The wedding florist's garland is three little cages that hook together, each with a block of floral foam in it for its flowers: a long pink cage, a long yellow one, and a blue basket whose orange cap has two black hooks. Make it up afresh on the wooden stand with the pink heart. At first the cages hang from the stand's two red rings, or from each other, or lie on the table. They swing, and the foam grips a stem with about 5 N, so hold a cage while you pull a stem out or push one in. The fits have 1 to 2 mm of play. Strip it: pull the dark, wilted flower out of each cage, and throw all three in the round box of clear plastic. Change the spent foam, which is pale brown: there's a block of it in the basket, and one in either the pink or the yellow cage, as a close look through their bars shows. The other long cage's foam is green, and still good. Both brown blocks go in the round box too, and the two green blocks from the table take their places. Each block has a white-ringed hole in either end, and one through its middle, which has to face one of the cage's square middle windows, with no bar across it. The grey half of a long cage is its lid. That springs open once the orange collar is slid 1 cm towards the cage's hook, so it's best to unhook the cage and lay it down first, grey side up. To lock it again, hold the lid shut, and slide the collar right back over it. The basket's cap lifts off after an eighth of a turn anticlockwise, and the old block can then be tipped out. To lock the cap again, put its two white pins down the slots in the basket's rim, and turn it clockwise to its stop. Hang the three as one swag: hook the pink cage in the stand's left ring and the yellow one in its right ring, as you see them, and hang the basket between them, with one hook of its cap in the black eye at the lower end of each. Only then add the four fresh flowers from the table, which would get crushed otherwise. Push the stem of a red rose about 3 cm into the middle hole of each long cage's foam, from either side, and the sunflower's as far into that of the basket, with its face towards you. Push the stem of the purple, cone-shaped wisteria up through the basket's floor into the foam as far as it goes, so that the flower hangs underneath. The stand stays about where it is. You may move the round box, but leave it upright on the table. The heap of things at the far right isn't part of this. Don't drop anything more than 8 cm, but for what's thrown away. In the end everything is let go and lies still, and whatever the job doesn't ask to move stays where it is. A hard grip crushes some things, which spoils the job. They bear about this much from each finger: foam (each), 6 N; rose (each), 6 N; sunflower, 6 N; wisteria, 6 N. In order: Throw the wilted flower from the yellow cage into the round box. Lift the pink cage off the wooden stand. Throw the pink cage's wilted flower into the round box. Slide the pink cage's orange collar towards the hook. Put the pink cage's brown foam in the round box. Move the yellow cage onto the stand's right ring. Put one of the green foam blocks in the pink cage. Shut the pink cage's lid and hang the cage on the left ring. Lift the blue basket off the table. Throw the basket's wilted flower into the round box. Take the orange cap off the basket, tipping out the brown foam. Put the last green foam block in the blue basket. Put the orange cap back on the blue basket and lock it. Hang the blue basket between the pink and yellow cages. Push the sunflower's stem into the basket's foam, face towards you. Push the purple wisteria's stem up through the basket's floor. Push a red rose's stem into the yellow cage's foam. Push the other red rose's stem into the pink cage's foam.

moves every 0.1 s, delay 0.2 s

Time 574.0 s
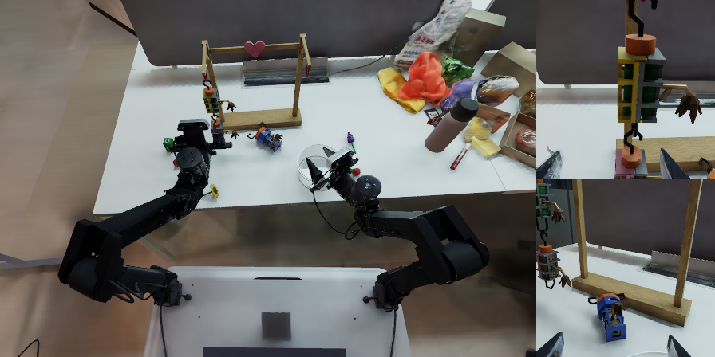C561 R537677367441499581581502559062 L455662383495505600600495505059

R469489518506488499500 L514478529504497505500
R479493511504492499500 L509485519502498504500
R478492511504492499494 L504493507
R473491516504490499494 L500497501
R469492519504488498500 L501498500
